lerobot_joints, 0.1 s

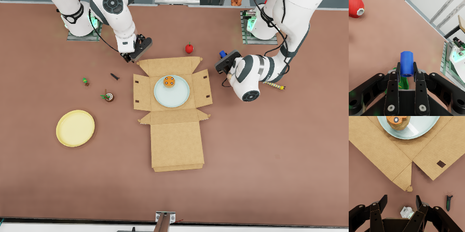R joints 23 4 30 -150 10 151 -4, 234 -173 81, -11 5 -99, 74 -67 -12, 71. L joints -19 31 -6 -128 -27 102 130, 207 285 46, -87 -13 -47, -39 76 52, 26. Camera 838 29 927, -32 -1 -95, -2 100 0
{"right_j1.pos": 23.2, "right_j2.pos": 3.7, "right_j3.pos": 30.3, "right_j4.pos": -150.1, "right_j5.pos": 10.4, "right_j6.pos": 151.3, "right_j7.pos": -3.6, "right_grip.pos": 80, "left_j1.pos": -18.7, "left_j2.pos": 30.9, "left_j3.pos": -5.9, "left_j4.pos": -128.3, "left_j5.pos": -27.0, "left_j6.pos": 102.3, "left_j7.pos": 129.6, "left_grip.pos": 30}

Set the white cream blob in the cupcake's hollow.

{"right_j1.pos": 23.9, "right_j2.pos": -1.4, "right_j3.pos": 30.5, "right_j4.pos": -154.9, "right_j5.pos": 11.7, "right_j6.pos": 148.9, "right_j7.pos": 9.5, "right_grip.pos": 80, "left_j1.pos": -15.8, "left_j2.pos": 35.9, "left_j3.pos": -6.5, "left_j4.pos": -123.4, "left_j5.pos": -28.9, "left_j6.pos": 96.2, "left_j7.pos": 133.5, "left_grip.pos": 15}
